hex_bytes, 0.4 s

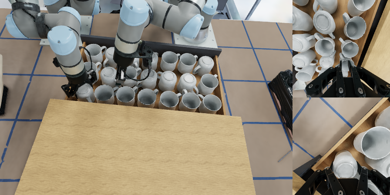R -221 723 429, -1 100 1, 74 0 67, 74. L -68 636 438, -20 97 -11, 8 -10 -99, 26. Camera 795, 6 87 49, 100 -7 0

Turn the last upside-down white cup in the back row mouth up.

8007F971B8008008009B374481F78F79167D8DCB4B
